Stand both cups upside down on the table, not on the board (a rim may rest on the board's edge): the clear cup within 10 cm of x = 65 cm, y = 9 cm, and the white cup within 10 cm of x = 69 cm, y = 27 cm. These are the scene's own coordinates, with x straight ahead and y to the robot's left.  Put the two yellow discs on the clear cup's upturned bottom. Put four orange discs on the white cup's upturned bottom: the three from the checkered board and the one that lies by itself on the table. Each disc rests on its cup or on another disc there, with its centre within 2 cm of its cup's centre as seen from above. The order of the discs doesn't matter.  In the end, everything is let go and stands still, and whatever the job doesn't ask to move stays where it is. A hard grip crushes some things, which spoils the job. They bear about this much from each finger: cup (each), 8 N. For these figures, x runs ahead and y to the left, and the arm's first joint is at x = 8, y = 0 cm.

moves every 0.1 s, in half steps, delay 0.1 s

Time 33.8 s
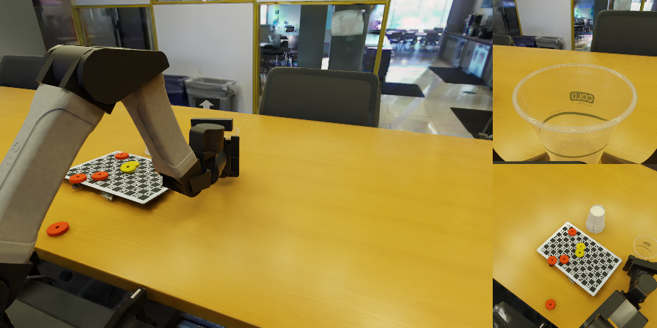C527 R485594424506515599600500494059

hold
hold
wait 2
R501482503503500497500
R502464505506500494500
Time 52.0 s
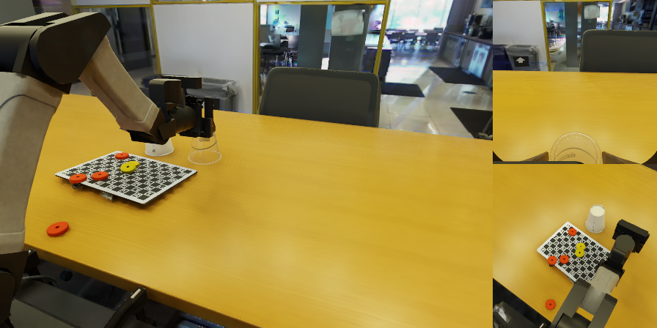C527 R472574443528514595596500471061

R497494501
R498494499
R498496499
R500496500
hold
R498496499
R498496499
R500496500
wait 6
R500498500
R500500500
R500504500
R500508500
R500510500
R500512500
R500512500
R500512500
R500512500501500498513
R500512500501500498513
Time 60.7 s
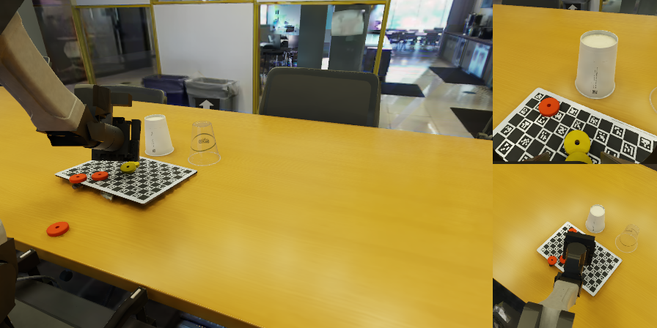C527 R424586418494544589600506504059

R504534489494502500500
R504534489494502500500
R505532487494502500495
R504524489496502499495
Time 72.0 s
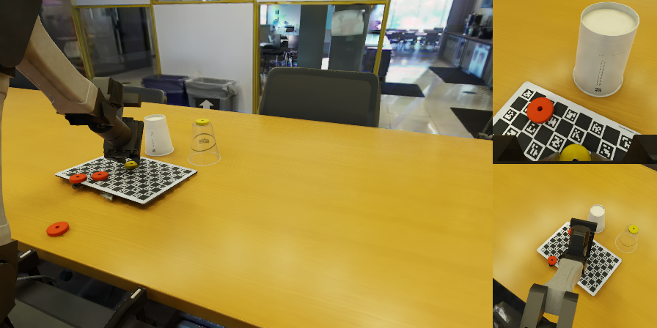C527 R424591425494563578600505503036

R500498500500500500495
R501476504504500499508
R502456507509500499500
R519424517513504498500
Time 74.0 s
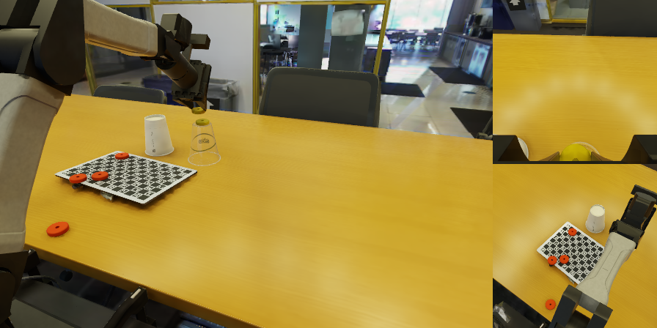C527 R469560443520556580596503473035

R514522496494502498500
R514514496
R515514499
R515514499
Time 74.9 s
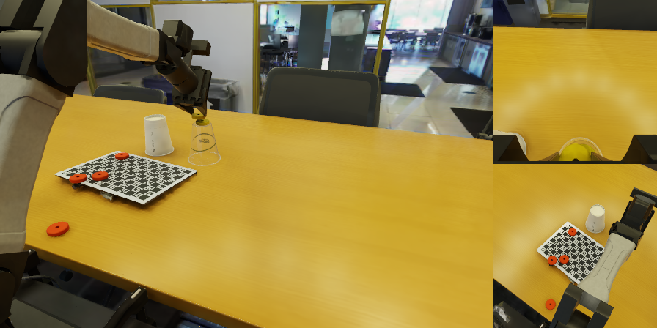C527 R469563443520558579596503473035

R511496498
R511492498
R506492500
R502492501
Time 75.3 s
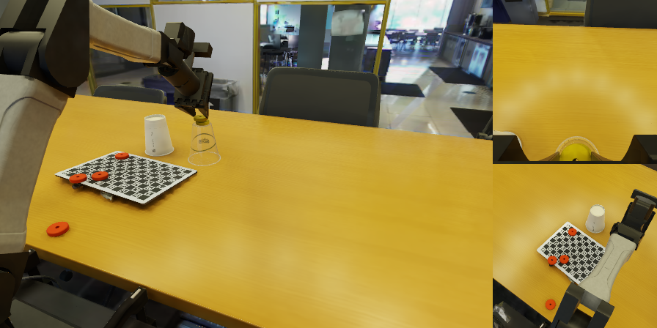C527 R471564442521559578596502472035

R499492502
R497492501
R497492501
R497492501
R499492502
R499492502
R497494501
hold
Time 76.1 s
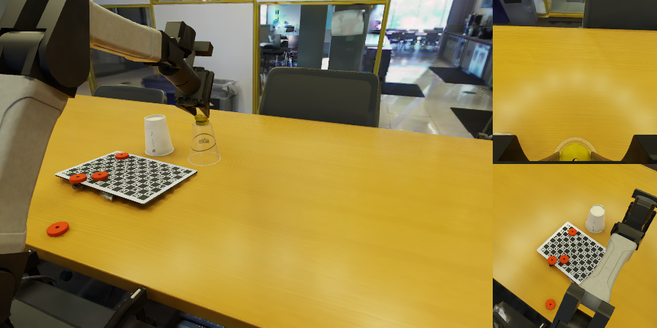C527 R471564443522558578596501472035

hold
hold
R498500499500500500515
R498500499500500500515
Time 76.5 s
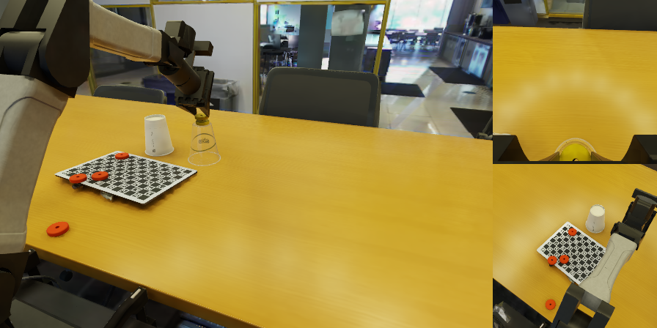C527 R471564443522558578596501472038

R498500499500500500508
hold
hold
hold
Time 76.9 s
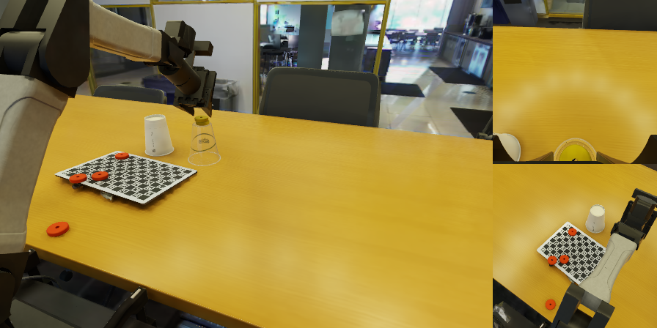C527 R471564443522558578596501472050

hold
R497476497505500498500
R498450495510500497500
R483438477508490494500
R466426457507482492500
R437440421499466491509
R415460396493454491509
R395496376485444495505
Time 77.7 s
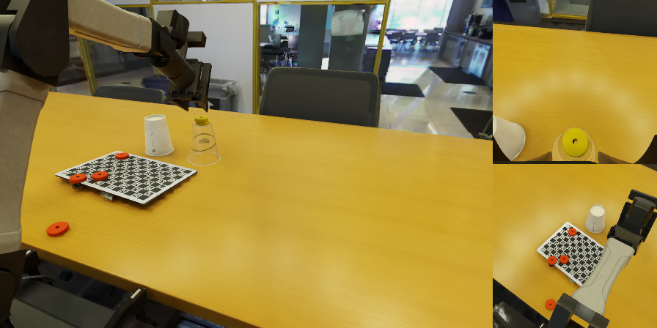C527 R468557434519558579598498478057

R384522366482438496500
R375540361482434498500
R373546360483432500500
R375542361489432502500
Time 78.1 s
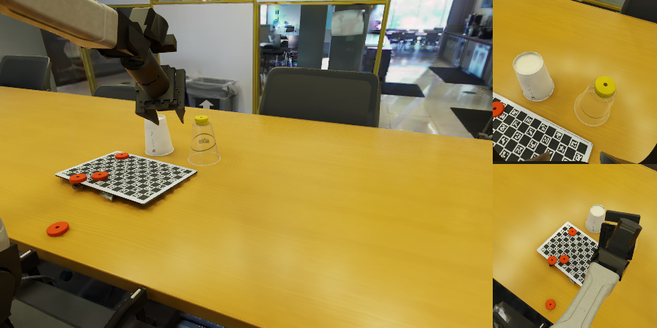C527 R456560415504565576600494500058

R376540364495434502500
R377544362498434506500
R377544362500434506500
R379546362503434510500
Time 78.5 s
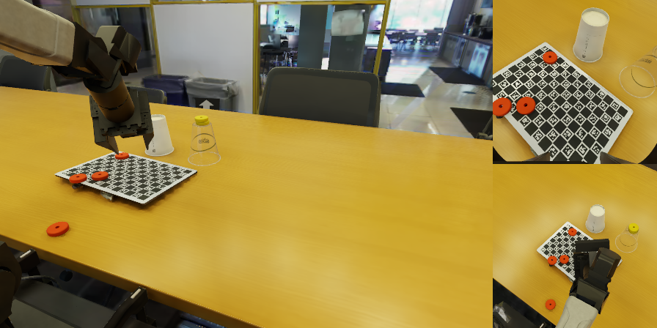C527 R439568388480570569595496532058

R379550360507434511500
R385552367508438513500
R392552373510442514500
R414538406508454513500
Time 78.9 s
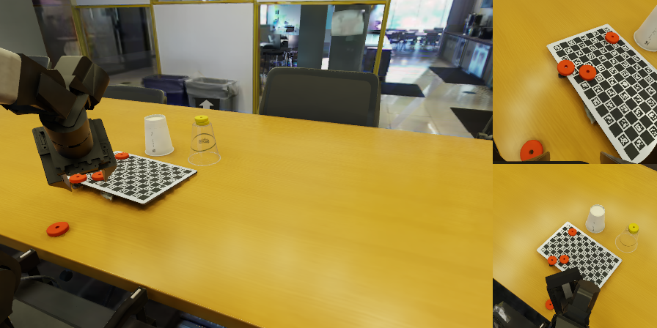C527 R424576366459568561582498557058

R435530431507464511500
R458518462503476510500
R470516477499484508500
R478512484497488508500
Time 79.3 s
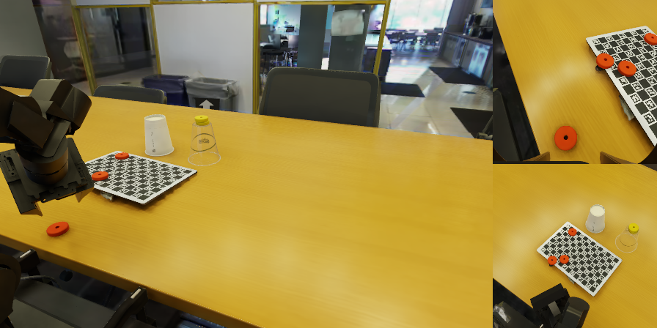C527 R417580357449565557574499568058

R479510486498490506500
R481510487498492506500
R481512487495492507500
R481512487495492507500
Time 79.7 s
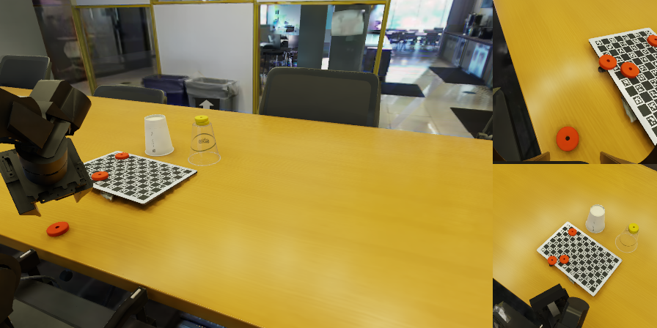C527 R416580357448564556572499569058

R485510488496494505500
R490508492497496503500
R496504494
hold
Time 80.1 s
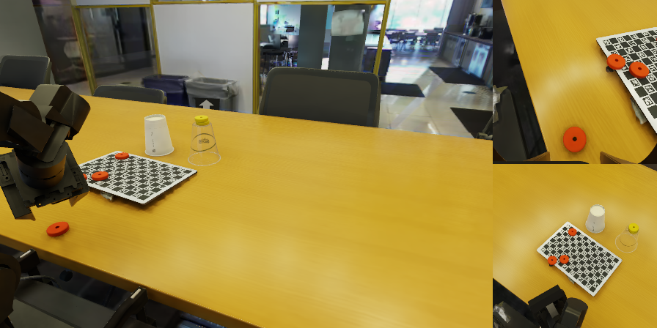C527 R414581355445564554571501571058

hold
hold
hold
R498504512503502499500
R497506522504504499500
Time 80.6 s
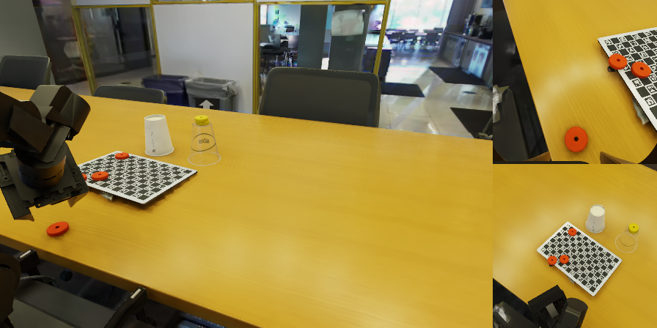C527 R414582355444564553570502571058

R487516536506504500500
R486520552509506499500
R488528553511506498500
R495532551512508496500
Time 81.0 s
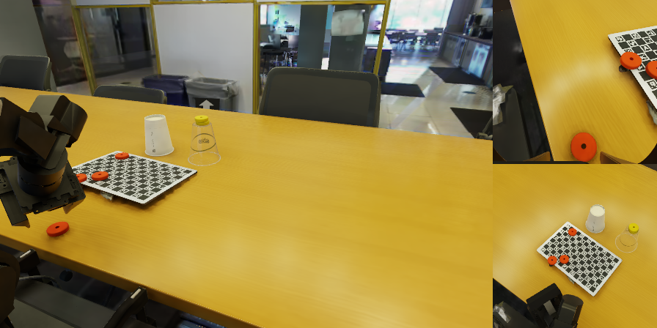C527 R410587356441565549567505574058

R504528544512510496500
R508524537512512496500
R512514534512512496500
R513514524510510495500
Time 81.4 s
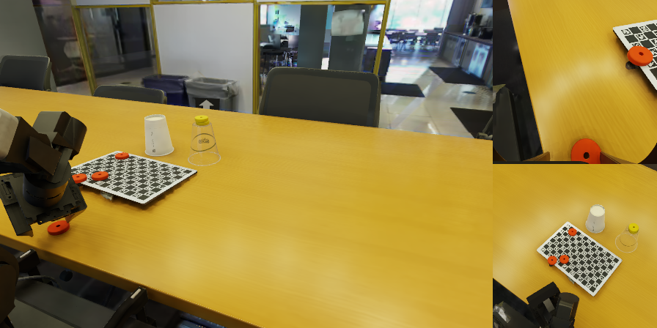C527 R408593358441564549567505574058

R514512515504510495500
R512512508499510496500
R513510505498510495500
R512510502498510495500
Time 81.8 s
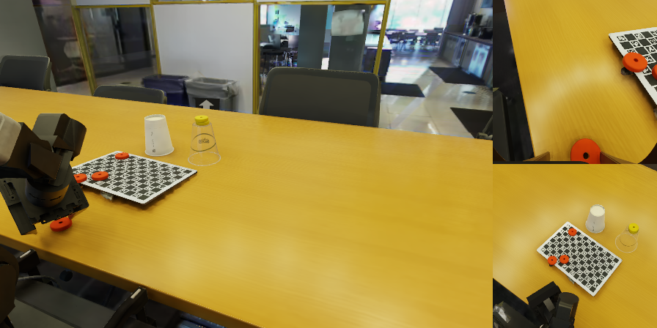C527 R408593360441562552567502574058

R512510502498510495500
R512512502497510497500
R510510501497510497495
R511510500495508496495
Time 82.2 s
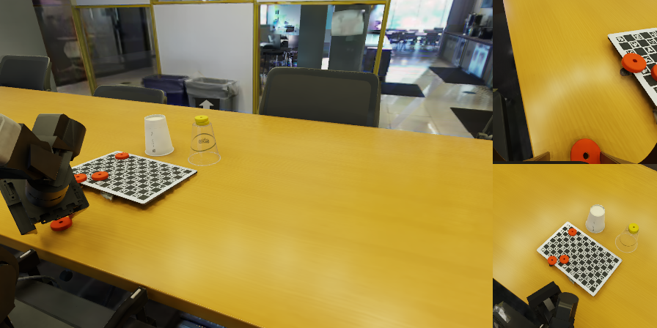C527 R408593361441561553568501574057

R510510497495506496495
R506508494494504498495
R506508494494504498495
R505508491494502498495
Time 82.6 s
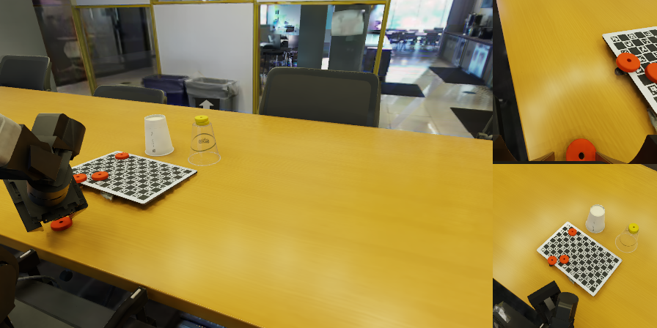C527 R409593362443562555569500572045

R500508489494500500495
R501508490494500500495
R498508487493500502495
R496508486493498502495
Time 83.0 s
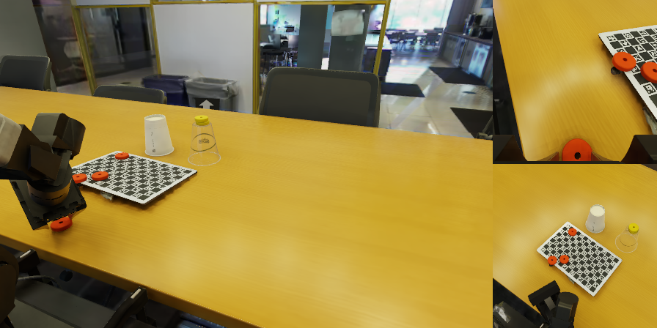C527 R410593363445562556570499571037

R496508486493498502495
R496508486493498502495
R495508485493498502495
R496508486493498502495
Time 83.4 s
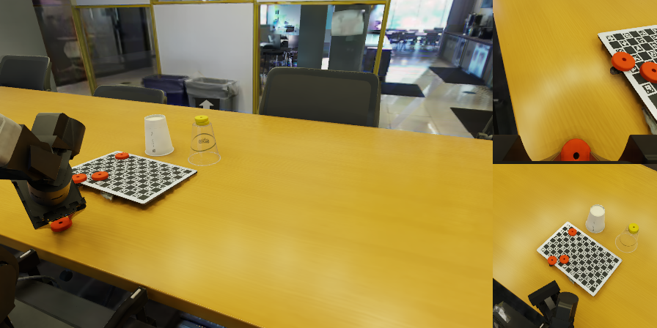C527 R410593363445562556570498571033

R498492495499498502495
R499474504506500500495
R507452530506506500495
R514432556505512498495
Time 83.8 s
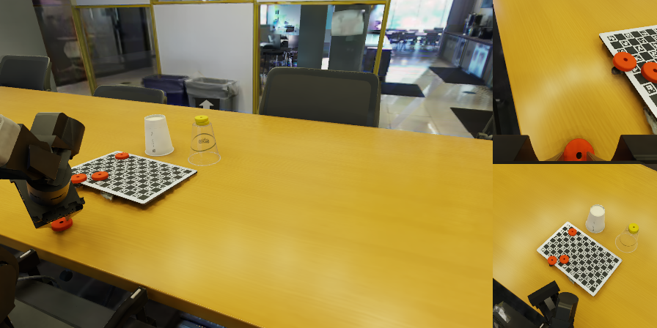C527 R410593362445563555571499571025

R525410604501522498495
R530390644501526498495
R536386671501530498495
R537392674501532498495
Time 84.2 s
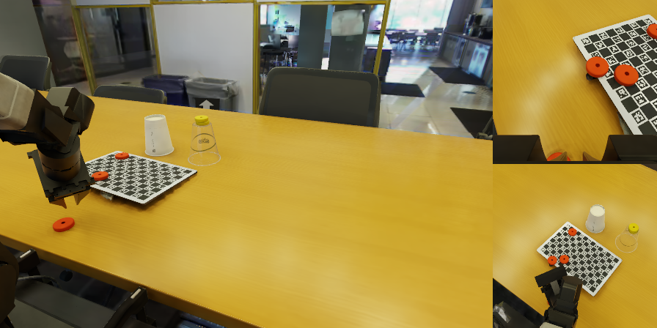C527 R414586373453570555579504562017

R537402668499534497495
R537410661498536499495
R536412657503536499495
R536412657506536500500
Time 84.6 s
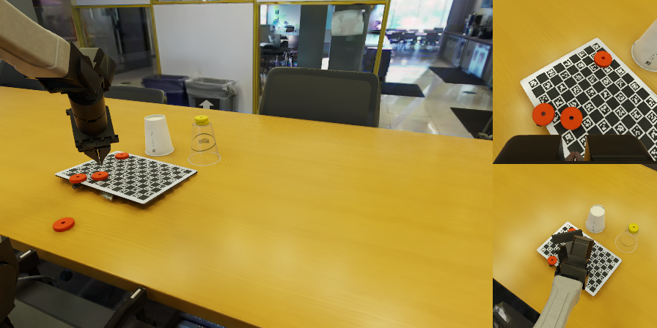C527 R419577395464575556587506548001

R537414655511536500500
R536416652513536500495
R535420648517534500495
R535422643520534498500
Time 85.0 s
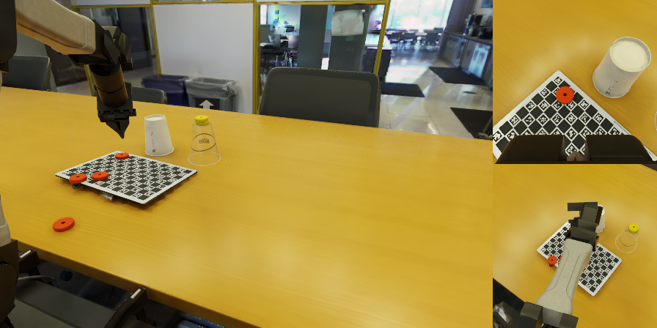C527 R425569421478577560596505529000

R535428637523534500500
R534430635525532500500
R530436627529530502508
R527438624534530501500
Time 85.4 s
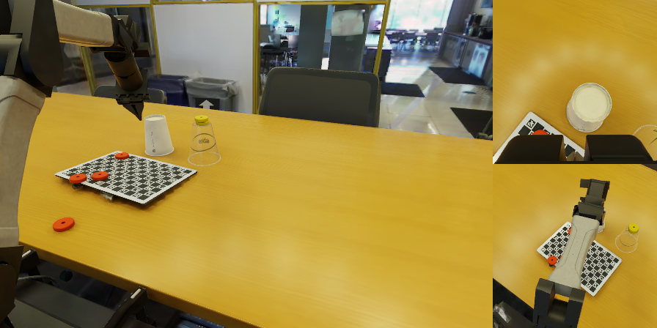C527 R431564442491574566599502511000

R521448605535524502500
R516454594537518502500
R505462563533510503500
R499458551531504502500
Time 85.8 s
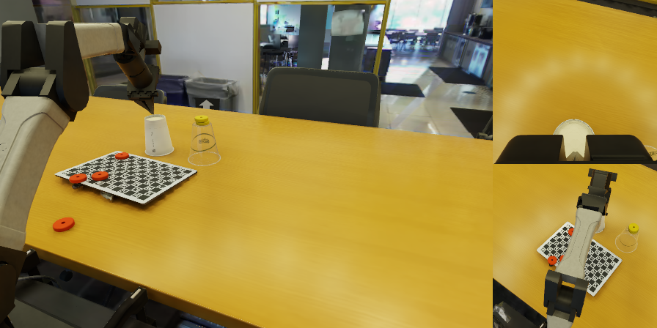C527 R435565453501570571600500498000

R496454543531500502500
R493448538530496500500
R493464532523496502500
R491482526515496501500
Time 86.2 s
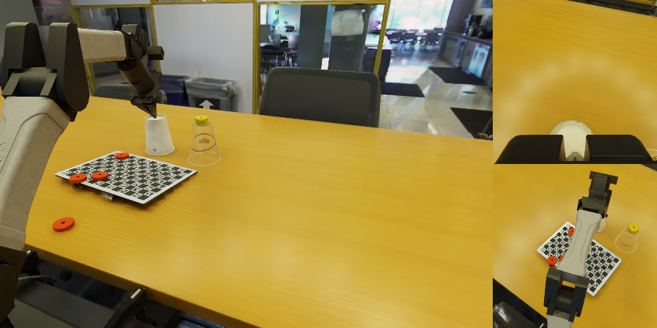C527 R435568455503568573600501495000

R491482525515496501500
R491482525515494501500
R491482525513494500500
R493482521512494502500
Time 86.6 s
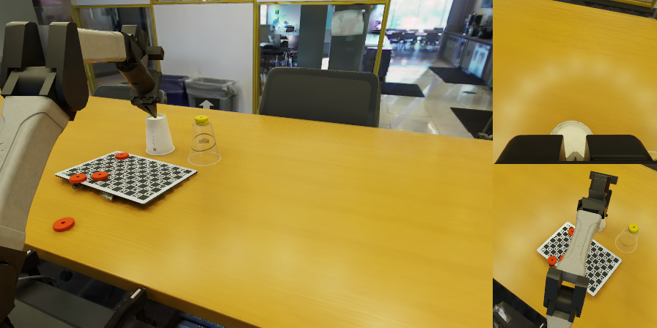C527 R435568456503567574600501495000

R493482521512494502500
R491482520512494502500
R491482520512494502500
R493482519510496501500
R495482515508496501500
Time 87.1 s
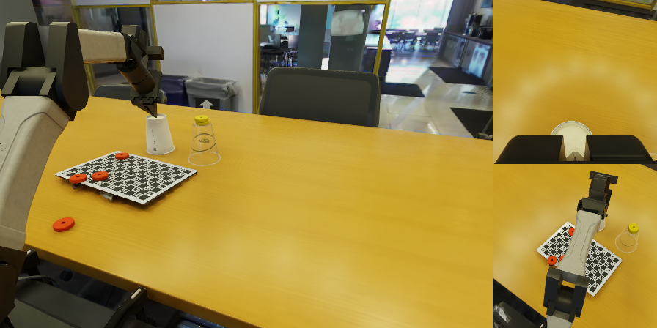C527 R435568456504566575600501495000

R493484514508496501500
R493484513508496501500
R494486511506496500500
R495490507
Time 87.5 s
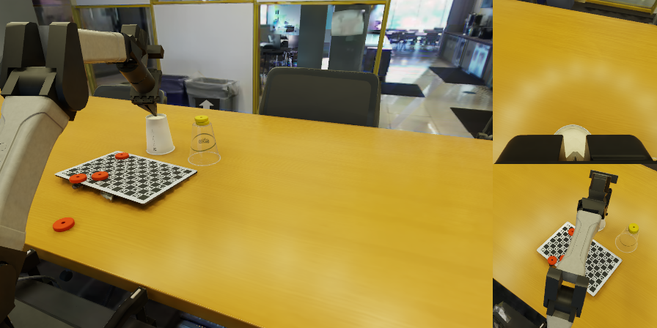C527 R435568457503565576600501495000

R497494503
R499494502
R499494502
R499492502
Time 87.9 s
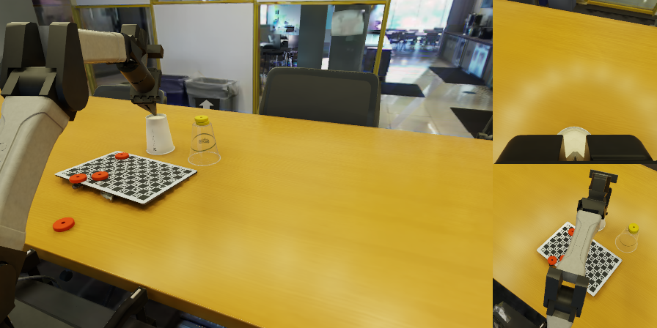C527 R435567458502564577600502496000

R499492502
R500494500
hold
hold
